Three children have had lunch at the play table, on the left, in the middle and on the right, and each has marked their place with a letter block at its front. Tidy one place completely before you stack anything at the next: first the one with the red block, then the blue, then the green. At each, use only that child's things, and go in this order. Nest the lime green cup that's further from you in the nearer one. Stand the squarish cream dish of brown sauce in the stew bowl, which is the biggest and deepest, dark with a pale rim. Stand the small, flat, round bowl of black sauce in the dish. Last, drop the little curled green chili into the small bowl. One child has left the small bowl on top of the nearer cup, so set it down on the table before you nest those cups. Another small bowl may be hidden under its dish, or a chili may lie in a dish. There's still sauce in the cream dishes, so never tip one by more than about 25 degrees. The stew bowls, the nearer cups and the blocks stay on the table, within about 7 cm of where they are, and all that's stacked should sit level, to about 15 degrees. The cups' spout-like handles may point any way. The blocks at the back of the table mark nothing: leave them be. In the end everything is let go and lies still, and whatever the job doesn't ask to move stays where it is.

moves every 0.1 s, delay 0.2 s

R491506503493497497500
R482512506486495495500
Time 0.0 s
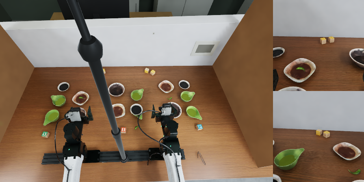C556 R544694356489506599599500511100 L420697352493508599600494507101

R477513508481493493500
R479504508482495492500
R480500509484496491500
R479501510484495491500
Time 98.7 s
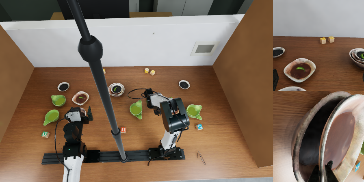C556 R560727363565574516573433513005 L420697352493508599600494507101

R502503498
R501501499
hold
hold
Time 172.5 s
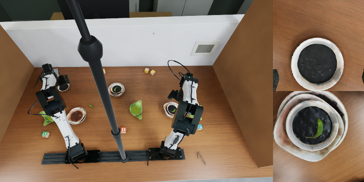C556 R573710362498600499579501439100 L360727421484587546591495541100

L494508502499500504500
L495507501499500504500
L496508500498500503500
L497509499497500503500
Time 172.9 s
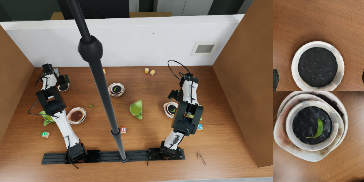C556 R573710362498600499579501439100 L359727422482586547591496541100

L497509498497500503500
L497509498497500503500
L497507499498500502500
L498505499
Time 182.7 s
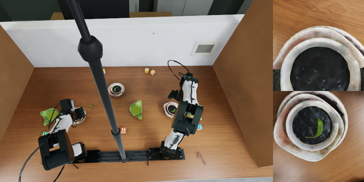C556 R573710362498600499579501439100 L400729355480587546591499542088

hold
hold
hold
L500500500500500500514
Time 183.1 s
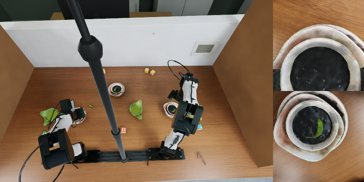C556 R573710362498600499579501439100 L400729354480587545591500541088

L500500500500500500507
hold
hold
hold
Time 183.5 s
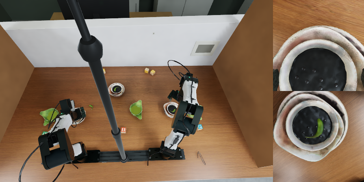C556 R573710362498600499579501439100 L400729355481587546591499541096

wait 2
L497479508505499502500
L494458516510500504500
L496452514509499503505
L498453512506499502505
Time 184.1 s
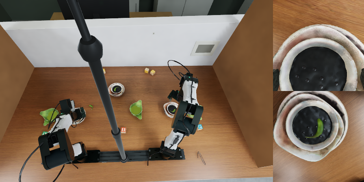C556 R573710362498600499579501439100 L401728354481587545591499541095

L510471518499495498500
L520483530495490495500
L518489531496489495500
L518493531496485494460
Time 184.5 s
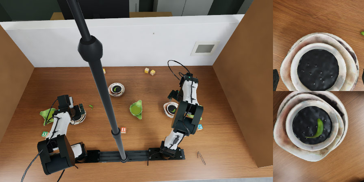C556 R573710362498600499579501439100 L402719356480588544591500542099

L520494533495484494460
L520494534496485494460
L521496535495484494467
L522497534494483493479
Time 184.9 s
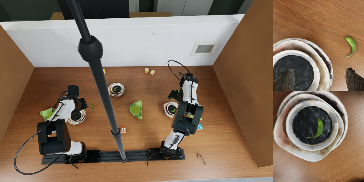C556 R573710362498600499579501439100 L410720365482594531586500551055

L523498535496485494494
L518503528497486495500
L514506521498488495500
L512508516498490496500
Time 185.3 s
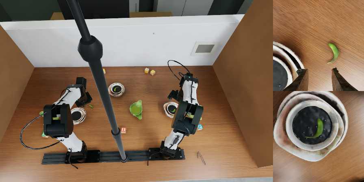C556 R573710362498600499579501439100 L416722373485597518579501562028

L512507513499493496500
L512503512500495496500
L510502510501497497500
L509501508501498498500
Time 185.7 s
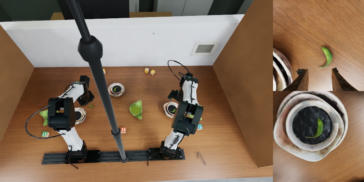C556 R573710362498600499579501439100 L418726376485598511573503569028

L509503507
L508504506
L508506505
L507505503
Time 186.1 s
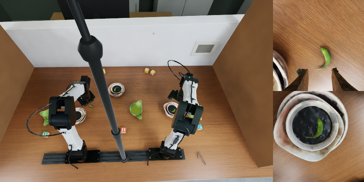C556 R573710362498600499579501439100 L419728376486598510571503570028

L507506500
L507506499
L507505499
L508505498
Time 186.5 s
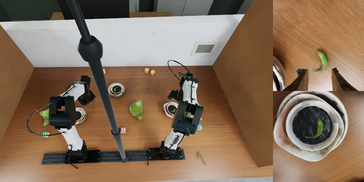C556 R573710362498600499579501439100 L419728378486598512571501570028

L507505498
L506504499
L504502500
L502500500
hold
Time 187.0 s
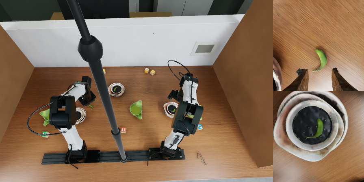C556 R573710362498600499579501439100 L420729377487598511571502570028

hold
hold
L500509501
L500517501
L500522499
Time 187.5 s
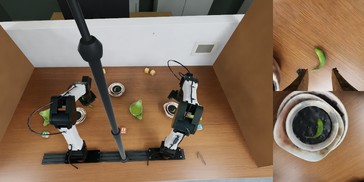C556 R573710362498600499579501439100 L421730378487598512571501570028

L500516497
L500512498
L500510500
L500511499
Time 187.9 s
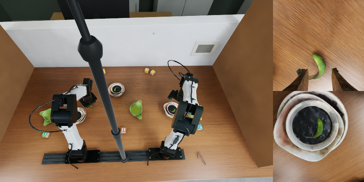C556 R573710362498600499579501439100 L421735378487598512571501570028

L500511497
L500510498
L500510499
L500510499
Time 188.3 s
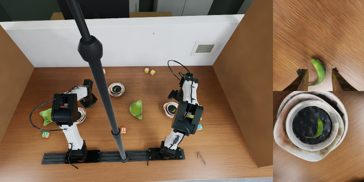C556 R573710362498600499579501439100 L421739378487598512571501570028

L500508498
L500504498
L500503498
L500503498
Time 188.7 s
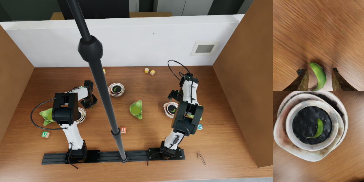C556 R573710362498600499579501439100 L421741378487598512571501570028

L500503498
L500503498
L500503498
L500503498
L500503498
L500503498499500500472
L500503498499500500472
L500503498499500500490
L501503498499501499490
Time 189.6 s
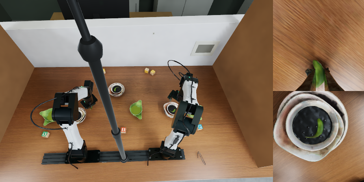C556 R573710362498600499579501439100 L421741378487598512571501570010

L501503498499500499490
L500483509504500500490
L499463519510500500490
L496446510507500500490
L493430502506500500490
L488417502509501501490
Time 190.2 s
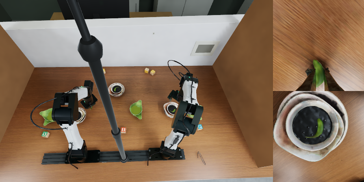C556 R573710362498600499579501439100 L421740377487599511571501570010

L485414502511501501490
L481414499510501501490
L481415497510501502490
L478432491510501502490
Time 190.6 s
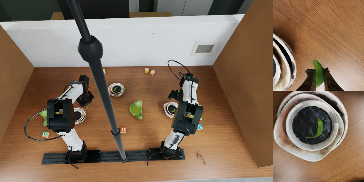C556 R573710362498600499579501439100 L419721372488599508571503570010

L476448484510501502490
L479463483507502502490
L482487485506502502490
L484510485504503501490
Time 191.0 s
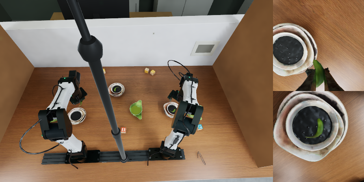C556 R573710362498600499579501439100 L413705367487599511570501572010

L484523482502502501490
L485525482502502501490
L486521485503502502490
L486516488504502502490
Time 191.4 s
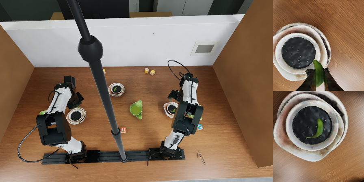C556 R573710362498600499579501439100 L408712361487599512570500571010

L488511491504502502490
L491506494503502501490
L494503497502502501490
L494501500502502501490
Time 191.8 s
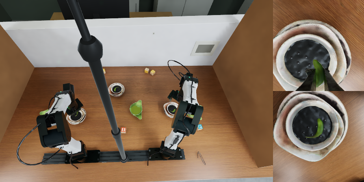C556 R573710362498600499579501439100 L404722357487599511570501571010

L495500501
L495501500
L496503500
L496504500500500500490
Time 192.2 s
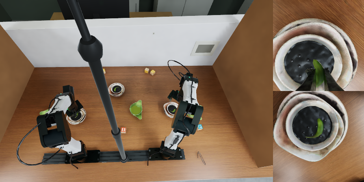C556 R573710362498600499579501439100 L404725356487599512571501570010

L496504500
L496503500500500500490
L496500500
L495497501
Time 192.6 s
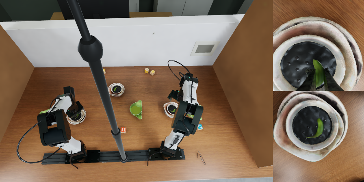C556 R573710362498600499579501439100 L404728356488599510571502570010

L495495502
L495495502
L495495502
L495495502
L496495503
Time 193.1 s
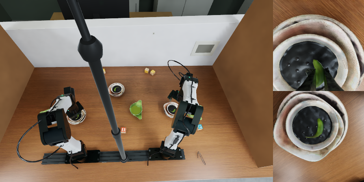C556 R573710362498600499579501439100 L404729355488599509571502570010

L498495503
L498495503
L498495503
L499495503
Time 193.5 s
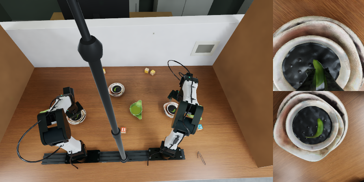C556 R573710362498600499579501439100 L403729355488599509571502570010

L499495503
L499495503
L499496503
L500497503
L500497503
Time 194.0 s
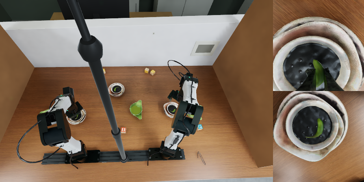C556 R573710362498600499579501439100 L403728355488599510571502570010

L500498503
L500498503
L500498502
L500499501
hold
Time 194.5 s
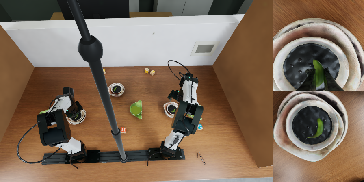C556 R573710362498600499579501439100 L403728356488599510571501570010

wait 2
L500500500500500500514
L500500500500500500514
L500500500500500500511
hold
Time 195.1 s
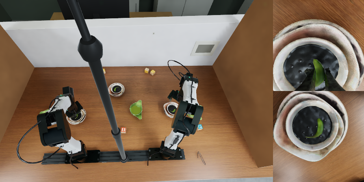C556 R573710362498600499579501439100 L403728356488599511571501570017

hold
hold
L498481509505500502500
L495462518511500504500
L498447507504500502540
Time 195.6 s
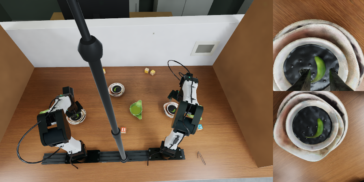C556 R573710362498600499579501439100 L403727356488599511571501570023

L503444489494500498540
L503466488493500498540
L501487498498500499539
L501501499498500500526
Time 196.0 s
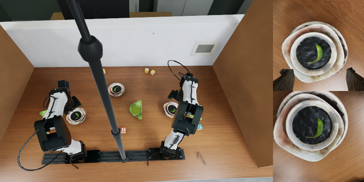C556 R573710362498600499579501439100 L403710356487598512571500570068

L502503497497500499508
L501503497
L501503497
L501504499
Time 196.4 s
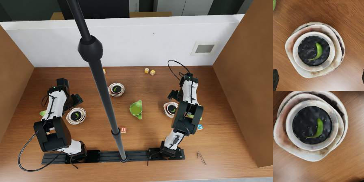C556 R573710362498600499579501439100 L403708356487598512571500570100

L501503499
L500503499
L500503500
L500502500
hold
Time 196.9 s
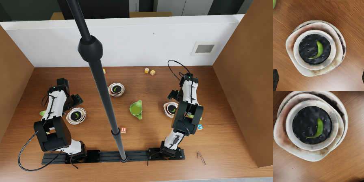C556 R573710362498600499579501439100 L403708356488599511571501570100

hold
hold
hold
hold
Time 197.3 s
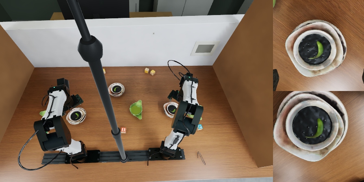C556 R573710362498600499579501439100 L403708356488599511571501570100

hold
hold
hold
hold
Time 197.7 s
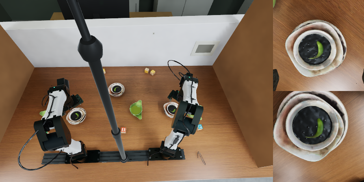C556 R573710362498600499579501439100 L403708356488599511571501570100

hold
hold
hold
hold
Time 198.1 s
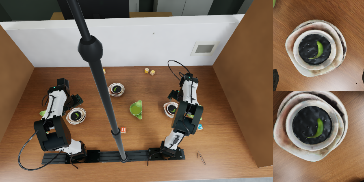C556 R573710362498600499579501439100 L403708356488599511571501570100

done
